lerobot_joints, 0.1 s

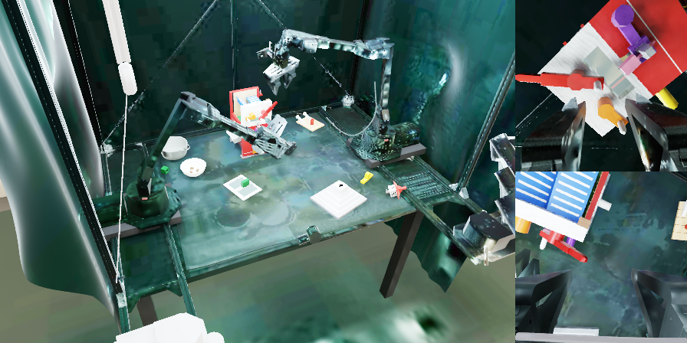R joints -19 7 -17 -11 95 46, 166 -95 297, 21 0 -98, 40 -91 9, 55. L joints -11 32 3 81 89 4, 111 1 189, 98 -14 -13, -1 64 -77, 37. Camera -1021 484 936, 73 -30 -62, -38 -93 0
{"right_j1.pos": -19.3, "right_j2.pos": 6.7, "right_j3.pos": -16.6, "right_j4.pos": -10.7, "right_j5.pos": 94.6, "right_j6.pos": 46.1, "right_grip.pos": 99, "left_j1.pos": -11.3, "left_j2.pos": 32.0, "left_j3.pos": 3.3, "left_j4.pos": 81.2, "left_j5.pos": 89.0, "left_j6.pos": 3.6, "left_grip.pos": 67}

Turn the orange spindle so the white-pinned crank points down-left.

{"right_j1.pos": -16.7, "right_j2.pos": 0.9, "right_j3.pos": -11.7, "right_j4.pos": -9.8, "right_j5.pos": 95.6, "right_j6.pos": 40.4, "right_grip.pos": 100, "left_j1.pos": -12.4, "left_j2.pos": 32.4, "left_j3.pos": 2.9, "left_j4.pos": 81.3, "left_j5.pos": 90.2, "left_j6.pos": -1.2, "left_grip.pos": 69}
